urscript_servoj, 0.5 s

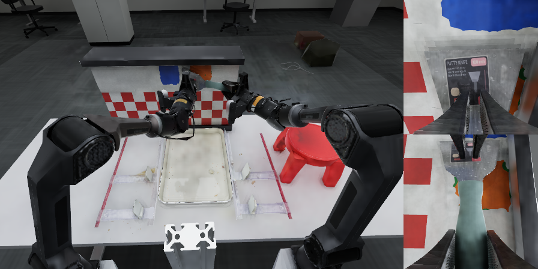R joints 7 105 -59 -43 -48 -60, 479 -119 275, 84 55 -1, 0 2 100, 27. L joints -38 114 -78 -38 -41 -64, 511 -2 272, 97 -25 -1, 1 0 100, 9. Camera -121 -4 637, 72 -4 -70, -5 -100 -1
servoj([0.1303, 1.8375, -1.0300, -0.7563, -0.8386, -1.0426]) # right
rq_move(187) # right
servoj([-0.6717, 1.9873, -1.3536, -0.6683, -0.7074, -1.1149]) # left
rq_move(231) # left

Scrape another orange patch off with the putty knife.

servoj([0.1302, 1.8237, -1.0178, -0.7570, -0.8536, -1.0426]) # right
rq_move(255) # right
servoj([-0.6714, 1.9873, -1.3511, -0.6669, -0.7265, -1.1205]) # left
rq_move(232) # left
